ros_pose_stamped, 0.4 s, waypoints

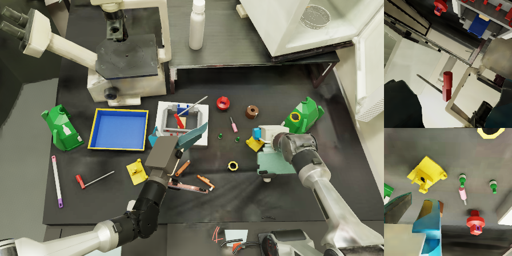R 344 -311 74, 49 -5 -87, 8 100 -1, 21. L 343 -33 185, 89 -43 -17, 30 82 -49, 11. Camera -2 10 846, 45 -10 -89, -12 -99 5
right_pose: {position: {x: 0.3445, y: -0.3111, z: 0.0737}, orientation: {x: 0.039, y: 0.966, z: -0.017, w: 0.255}}
right_gripper: {position: 0.0208}
left_pose: {position: {x: 0.3426, y: -0.0334, z: 0.1847}, orientation: {x: -0.029, y: 0.766, z: -0.299, w: 0.569}}
left_gripper: {position: 0.0110}

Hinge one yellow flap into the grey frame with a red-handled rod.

right_pose: {position: {x: 0.3524, y: -0.3128, z: 0.0457}, orientation: {x: 0.043, y: 0.965, z: -0.017, w: 0.257}}
right_gripper: {position: 0.0218}
left_pose: {position: {x: 0.3426, y: -0.0335, z: 0.1844}, orientation: {x: -0.029, y: 0.765, z: -0.300, w: 0.569}}
left_gripper: {position: 0.0000}
